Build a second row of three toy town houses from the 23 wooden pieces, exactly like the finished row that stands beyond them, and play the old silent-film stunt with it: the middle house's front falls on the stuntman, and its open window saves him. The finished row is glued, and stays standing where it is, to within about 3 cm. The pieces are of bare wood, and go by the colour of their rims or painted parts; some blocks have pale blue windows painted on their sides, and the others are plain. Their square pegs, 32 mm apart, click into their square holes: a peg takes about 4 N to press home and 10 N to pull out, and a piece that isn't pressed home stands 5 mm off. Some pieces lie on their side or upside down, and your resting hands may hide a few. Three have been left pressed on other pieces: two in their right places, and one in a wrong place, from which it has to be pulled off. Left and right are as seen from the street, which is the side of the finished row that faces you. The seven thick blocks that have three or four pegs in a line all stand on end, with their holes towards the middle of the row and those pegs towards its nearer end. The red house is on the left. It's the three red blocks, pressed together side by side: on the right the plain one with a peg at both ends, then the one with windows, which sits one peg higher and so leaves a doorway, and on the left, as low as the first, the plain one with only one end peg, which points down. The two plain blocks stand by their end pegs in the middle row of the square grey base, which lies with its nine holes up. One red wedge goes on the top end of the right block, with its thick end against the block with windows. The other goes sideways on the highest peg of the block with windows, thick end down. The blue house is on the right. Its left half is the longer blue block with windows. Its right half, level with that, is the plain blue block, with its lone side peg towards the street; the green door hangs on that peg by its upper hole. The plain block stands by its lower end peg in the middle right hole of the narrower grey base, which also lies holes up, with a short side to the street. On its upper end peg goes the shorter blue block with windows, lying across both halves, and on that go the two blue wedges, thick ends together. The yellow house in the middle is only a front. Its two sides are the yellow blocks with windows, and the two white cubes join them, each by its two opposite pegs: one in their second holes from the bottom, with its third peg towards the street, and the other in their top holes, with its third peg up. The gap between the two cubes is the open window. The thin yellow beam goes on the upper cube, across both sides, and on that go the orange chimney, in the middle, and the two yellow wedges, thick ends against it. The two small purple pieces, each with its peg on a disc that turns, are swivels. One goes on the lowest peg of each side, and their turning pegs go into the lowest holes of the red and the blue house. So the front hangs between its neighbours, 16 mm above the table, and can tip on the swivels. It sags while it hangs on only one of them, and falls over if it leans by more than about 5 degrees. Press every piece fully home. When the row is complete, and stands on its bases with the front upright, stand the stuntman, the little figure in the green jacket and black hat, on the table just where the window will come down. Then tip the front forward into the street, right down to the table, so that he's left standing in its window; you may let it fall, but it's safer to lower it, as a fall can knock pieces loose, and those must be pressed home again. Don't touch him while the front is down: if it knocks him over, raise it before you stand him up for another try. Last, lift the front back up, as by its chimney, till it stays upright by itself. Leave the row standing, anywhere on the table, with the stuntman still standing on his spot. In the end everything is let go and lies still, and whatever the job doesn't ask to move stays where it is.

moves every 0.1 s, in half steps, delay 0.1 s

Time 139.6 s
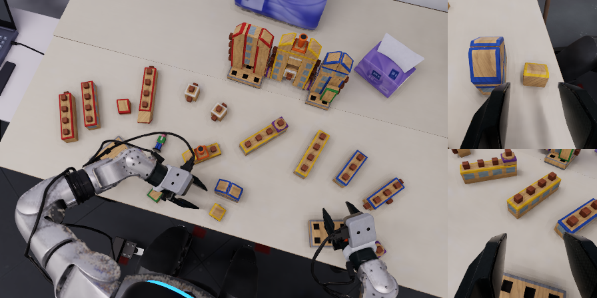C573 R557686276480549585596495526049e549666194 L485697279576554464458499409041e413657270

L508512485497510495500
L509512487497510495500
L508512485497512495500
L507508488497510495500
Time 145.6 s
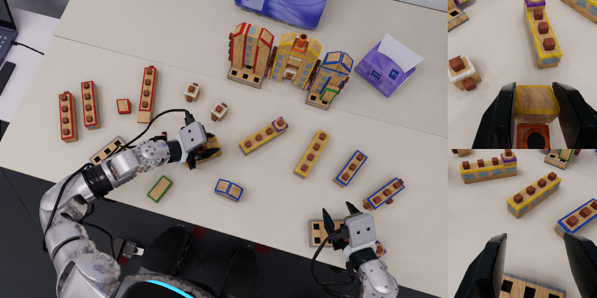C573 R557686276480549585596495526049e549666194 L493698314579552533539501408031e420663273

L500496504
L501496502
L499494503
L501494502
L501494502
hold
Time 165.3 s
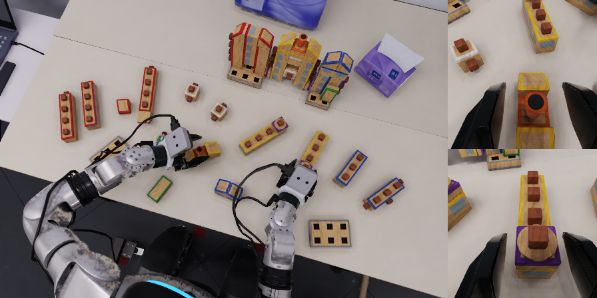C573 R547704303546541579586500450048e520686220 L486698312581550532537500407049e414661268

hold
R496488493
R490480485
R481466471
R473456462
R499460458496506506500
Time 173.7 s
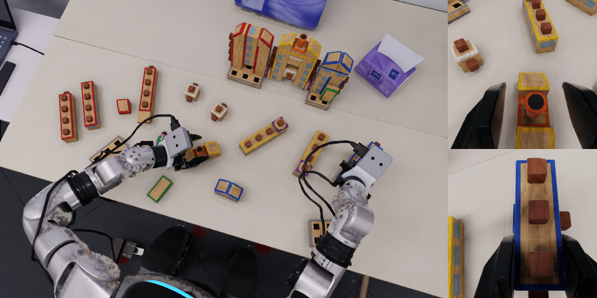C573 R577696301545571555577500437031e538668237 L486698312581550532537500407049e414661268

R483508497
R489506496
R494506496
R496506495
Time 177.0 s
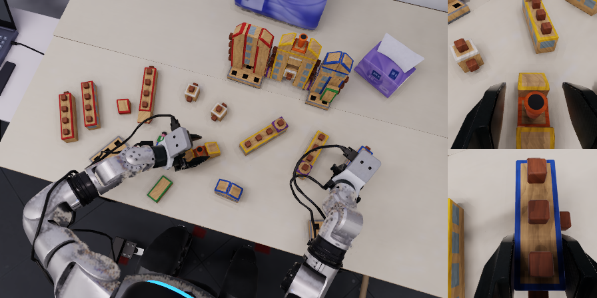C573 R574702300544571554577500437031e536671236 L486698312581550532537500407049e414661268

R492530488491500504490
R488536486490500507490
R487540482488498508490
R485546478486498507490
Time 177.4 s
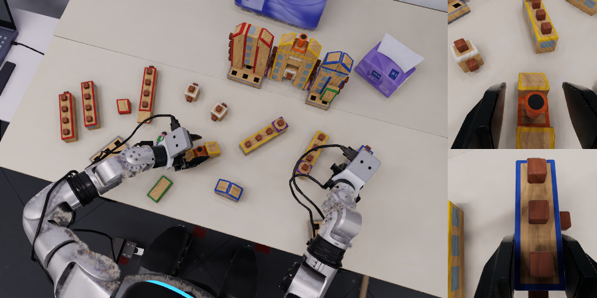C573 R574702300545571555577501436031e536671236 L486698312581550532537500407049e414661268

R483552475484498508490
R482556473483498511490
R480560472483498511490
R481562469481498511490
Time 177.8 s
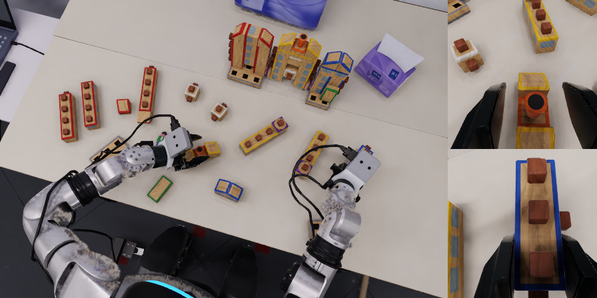C573 R575702300545570555577501436031e536672235 L486698312581550532537500407049e414661268

R477564467479498512490
R475570463478498513490
R500500500500500500490
R500500500
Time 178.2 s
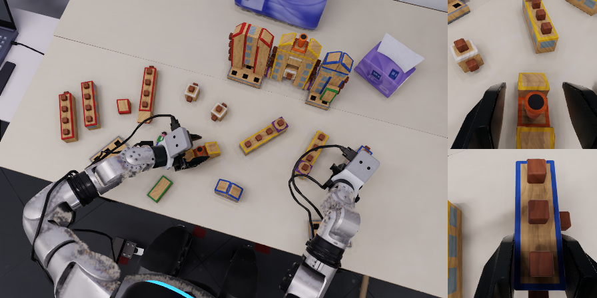C573 R575703301545571555577500436031e536672235 L486698312581550532537500407049e414661268

R496508495
R495512494
R495512494496500502519
R495512494495500503519
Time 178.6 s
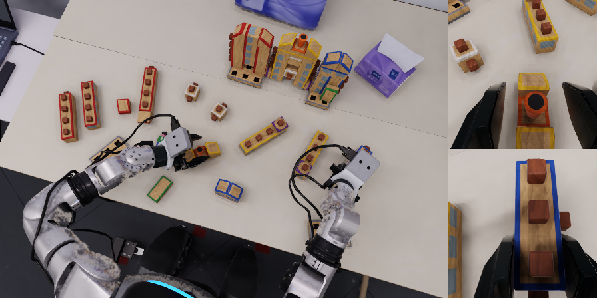C573 R575703301545570555577500436032e536672236 L486698312581550532537500407049e414661268

R495512494495500503515
hold
R503496501
R503496501
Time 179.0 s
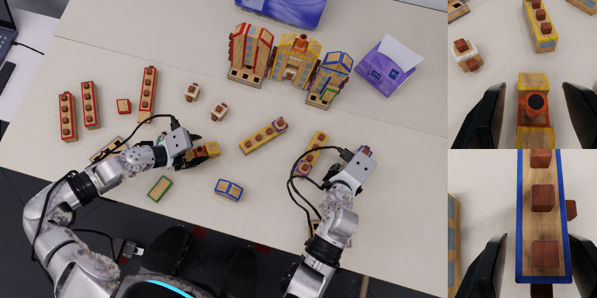C573 R573705300544573553577500437048e535672235 L486698312581550532537500407049e414661268

R503496501
R498486496
R493476490
R485454483
R472446476
R478462482
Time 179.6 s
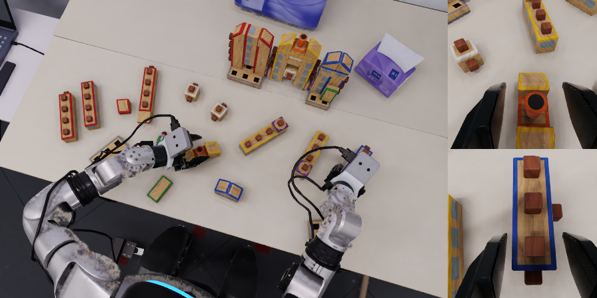C573 R573699298546572552576498436048e535672235 L486698312581550532537500407049e414661268

R488484490
R496500495
R496502500
R496502500
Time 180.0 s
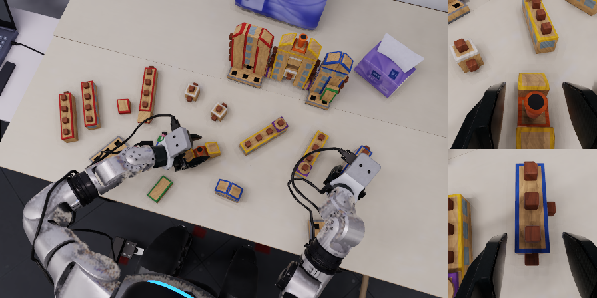C573 R571696296545572553577499436048e534673236 L486698312581550532537500407049e414661268

R494504501
R496502502
hold
hold
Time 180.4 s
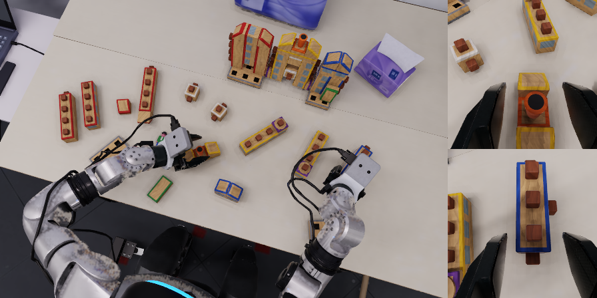C573 R571696296545572553577499436048e534673235 L486698312581550532537500407049e414661268

hold
R493490495507498496500
R490480489512498492500
R483466479522498485507
R479458475528500480507
R484470486531500478500
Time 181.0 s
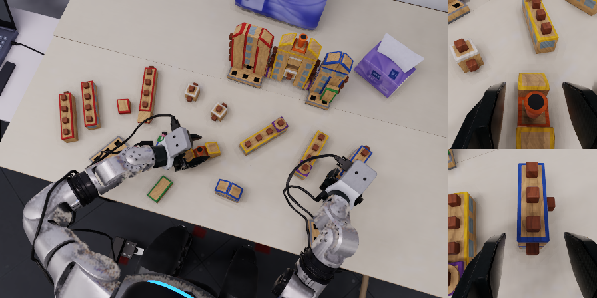C573 R569694293548566558577500437053e532677231 L486698312581550532537500407049e414661268

R494480501531498478500
R501488506520498486500
R504488505511500490500
R504490503
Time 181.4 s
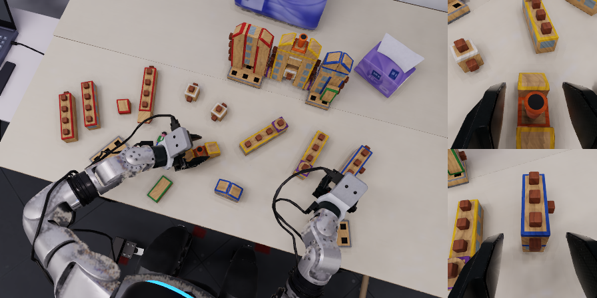C573 R567692292552552567578502438054e529682223 L486698312581550532537500407049e414661268

R505496497
R505500497
R505500496
R505500497
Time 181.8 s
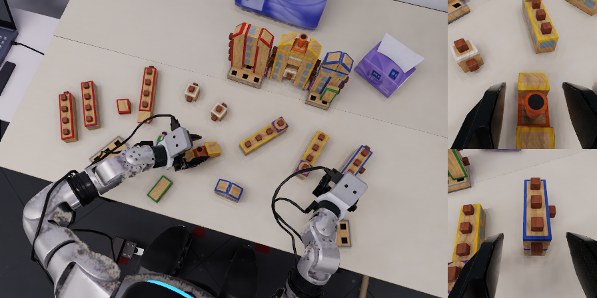C573 R567691293553551568578502438054e529682223 L486698312581550532537500407049e414661268

R503500496
hold
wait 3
R513522514
R527544529498502501500
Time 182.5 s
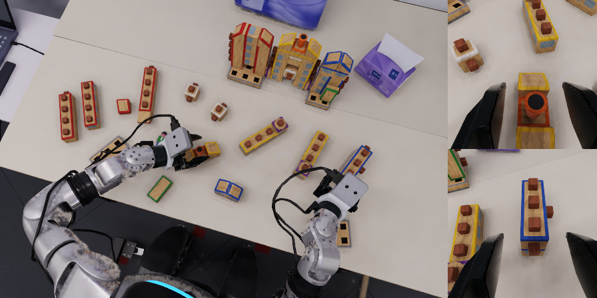C573 R567691292553550568578502437054e530682223 L486698312581550532537500407049e414661268

R534558537
R529550537
R522538527
R519530524
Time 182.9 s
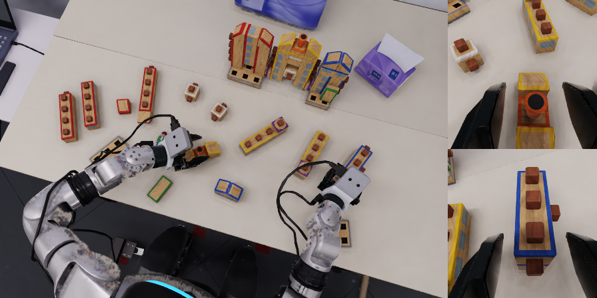C573 R572700297554552567577502437054e531681225 L486698312581550532537500407049e414661268

R517524521
R512514516
R506504508501500497460
R503496505502500499460
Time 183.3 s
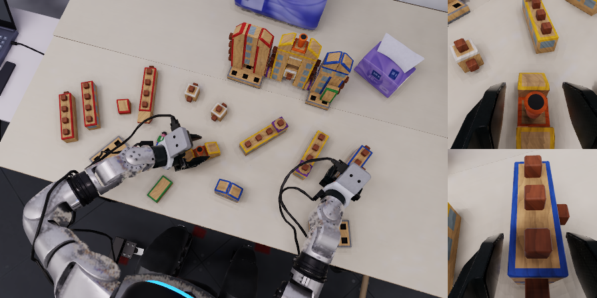C573 R575705300554552566577501436048e532680227 L486698312581550532537500407049e414661268

R500494504502500499460
R502496504502500499469
R502496504502500499469
R502496504502500499469
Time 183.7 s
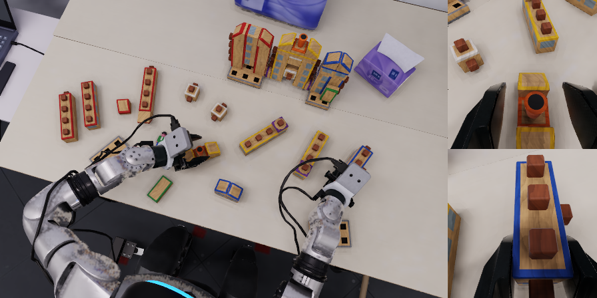C573 R575705300554552567577501436031e532680227 L486698312581550532537500407049e414661268

R501488502
R501480502
R499466503
R502456504
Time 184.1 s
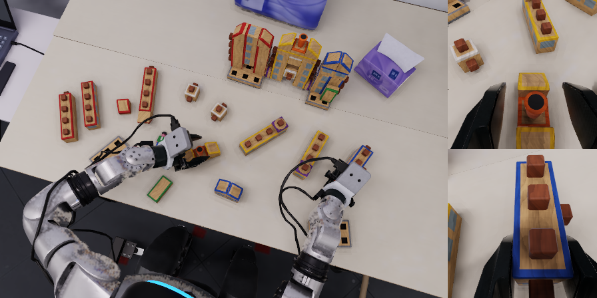C573 R575703300554552566577500437031e532679227 L486698312581550532537500407049e414661268

R499468503
R499484503
R499494503
R499496503
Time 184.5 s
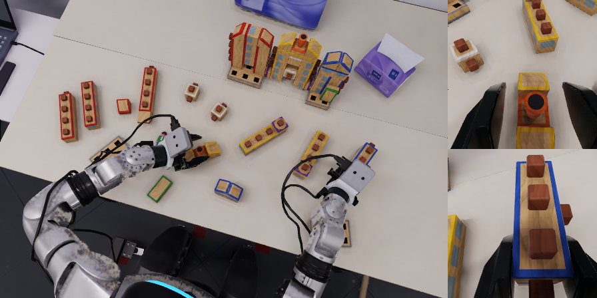C573 R575699300554551566577500437031e533679228 L486698312581550532537500407049e414661268

R499494503
R499494503
R501496502
R501496502
hold
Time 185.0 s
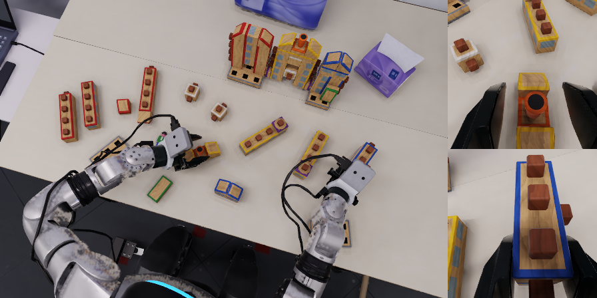C573 R575699301554551567577501437031e533678228 L486698312581550532537500407049e414661268

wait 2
R502486495504508507490
R505474488505516515490
R510476480508524525490
R511486472510528531490
R514494464510530533490
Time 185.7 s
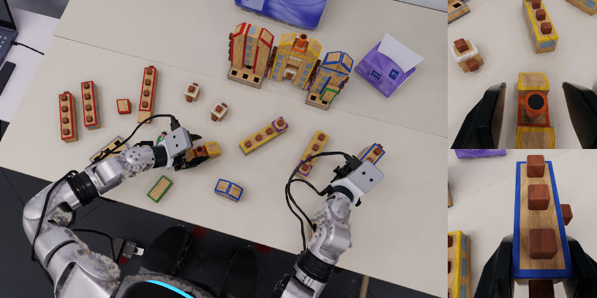C573 R577694299556553563569511429031e532678230 L486698312581550532537500407049e414661268

R516496463510532533490
R515496462510532533490
R513498463511530532490
R513498463511530532490
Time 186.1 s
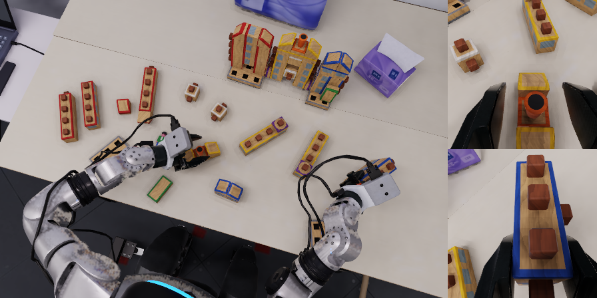C573 R580693292558560555549528418031e529678233 L486698312581550532537500407049e414661268

R511498463511528532490
R509500464510528535490
R509500464510528533490
R507502465511526532490
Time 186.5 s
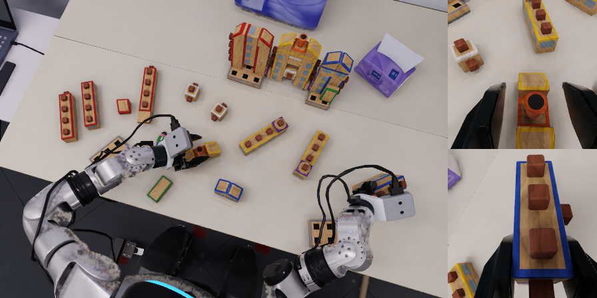C573 R584692285556567548524542413031e527676237 L486698312581550532537500407049e414661268

R505502464511526532490
R501500466511526532490
R498498468511526532490
R495498467511526532490
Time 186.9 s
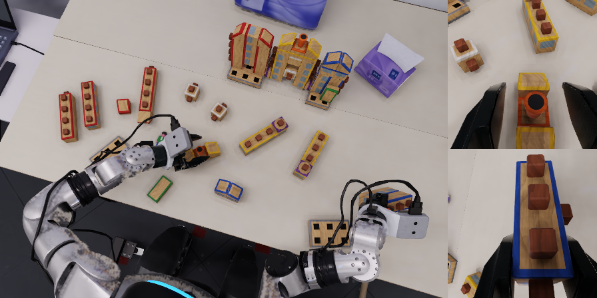C573 R586691277551575543497551414031e527672241 L486698312581550532537500407049e414661268

R490496467511526532490
R485494469510524531490
R481494471510524531490
R476494474510524529490e487460533
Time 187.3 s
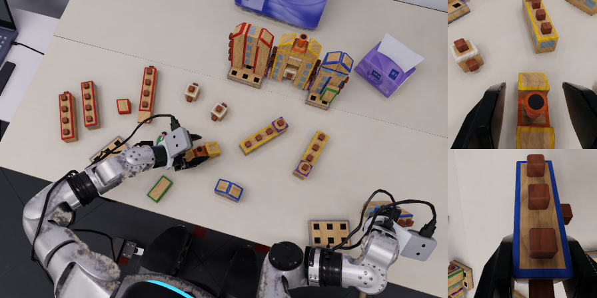C573 R585690270543581539469554421031e526668245 L486698312581550532537500407049e414661268

R472492476512526530490e486454536
R467498474508526530490
R466502472506526530490
R463496480508524530490
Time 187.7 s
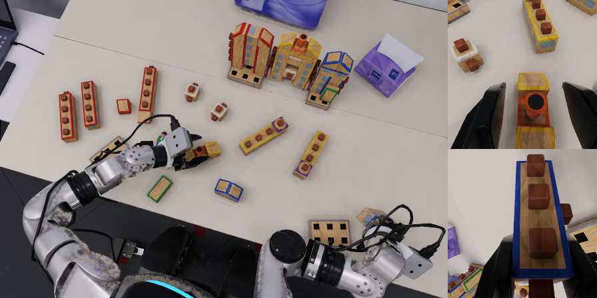C573 R580689265534586539444552435031e524660251 L486698312581550532537500407049e414661268

R464494482508526530490
R463498483505524529490
R463498483505526529490
R462496485507526528490
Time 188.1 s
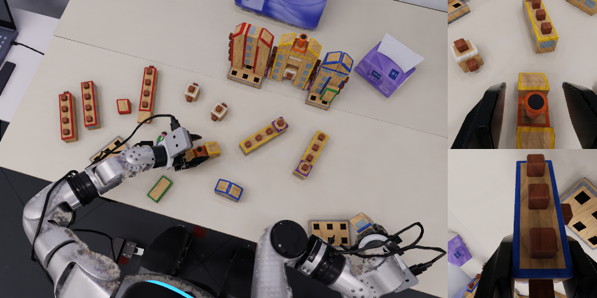C573 R574688261524589539424543452031e522651255 L486698312581550532537500407049e414661268

R463494487507526528490
R465494488507524528490
R465494488509526527490
R467494487509526527490
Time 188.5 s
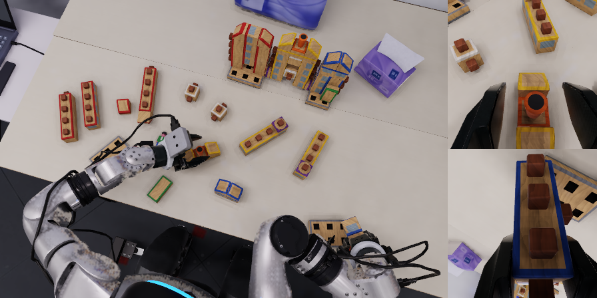C573 R566687258514590542409528470031e520642257 L486698312581550532537500407049e414661268

R470494488509526527490
R483496493505514515490
R487498495504514513490
R489496496503514512490e506464495
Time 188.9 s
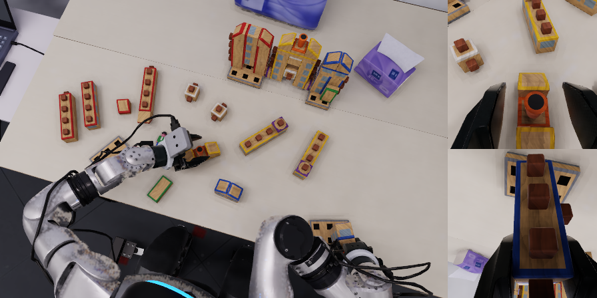C573 R560687256506589545402513487031e520636257 L486698312581550532537500407049e414661268

R489494496504514513490e510458493
R494498496501506506490
R500508500499502503490
R509508505500502500490
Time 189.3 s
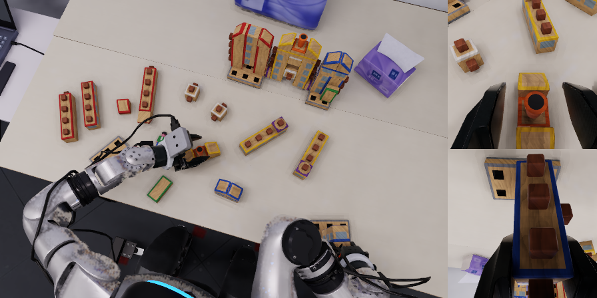C573 R556687255502588547400504497031e522630256 L486698312581550532537500407049e414661268

R510510506503504501490e517486494
R512510505503504501490e521482492
R507508505503500501490
R507504505
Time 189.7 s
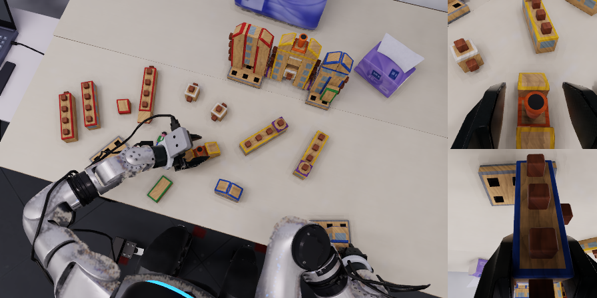C573 R556690255501587549400498504031e524628255 L486698312581550532537500407049e414661268

R512498505499494494490
R514496506498494492490
R514496506498494492490
R515494504500494491490
